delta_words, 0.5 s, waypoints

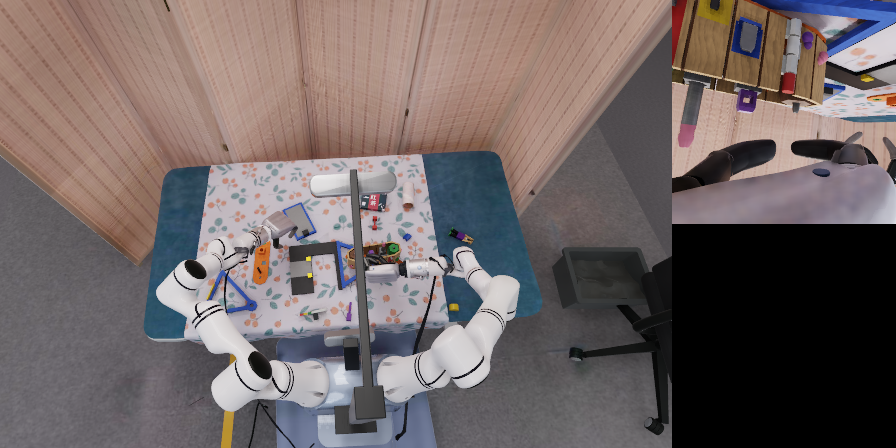R 73 1215 506, -44 49 75, -82 12 -56, 13, tips -6 100 114, -21 112 145, -26 82 95, -39 82 75, -56 86 66. L -200 1243 582, 24 93 -29, 59 10 80, 38, tips 17 91 119, 38 131 141, 39 81 90, 54 82 79, 65 87 60. Camera 1359, -2 89 46, 100 2 0

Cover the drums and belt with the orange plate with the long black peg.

R up 1 away 1 tipnear 1 open 6t500500500i500500500 L left 54 down 1 away 2 tipaway 4 ccw 15 tipleft 3 open 7t500500500i500500500r500500500
